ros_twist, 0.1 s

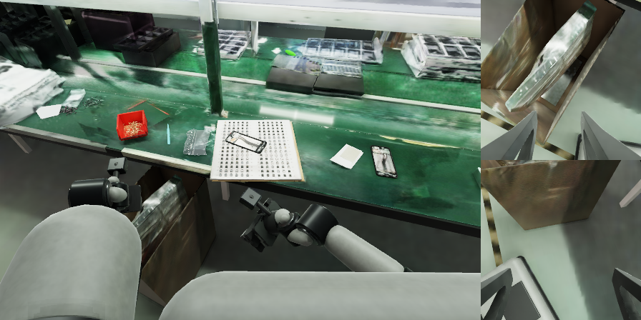R 400 36 60, 34 53 -78, 84 -54 0, 89. L 451 385 108, 54 9 -84, 16 -99 0, 38. Base. Camera 63 60 683, 69 2 -72, 1 -100 -1

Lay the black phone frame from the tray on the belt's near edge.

right_twist: {linear: {x: 0.000, y: 0.000, z: 0.000}, angular: {x: 0.00, y: 0.00, z: 0.00}}
right_gripper: {position: 0.089}
left_twist: {linear: {x: 0.000, y: 0.000, z: 0.000}, angular: {x: 0.00, y: 0.00, z: 0.00}}
left_gripper: {position: 0.038}
cmd_vel: {linear: {x: 0.048, y: -0.006}, angular: {z: 0.00}}
